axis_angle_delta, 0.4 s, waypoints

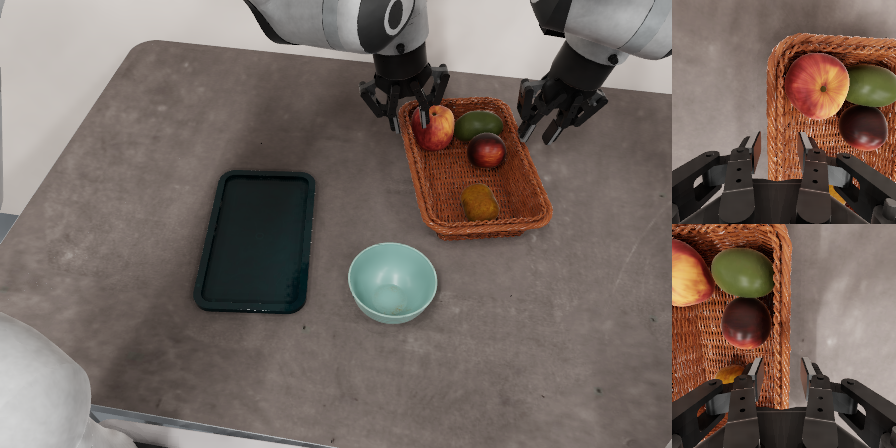R 592 -204 111, -5 21 -98, 24 -95 -21, 34. L 587 -3 111, 5 -21 -98, 23 -95 21, 34. Camera -113 -1 713, 61 10 -78, 17 -99 0

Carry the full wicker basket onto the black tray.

right position: -0.8 1.2 -5.3; rotation: -0.83 0.42 -0.36 0.1; gripper: 3.4
left position: 0.3 -0.8 -5.1; rotation: -0.40 0.73 0.56 0.2; gripper: 3.4
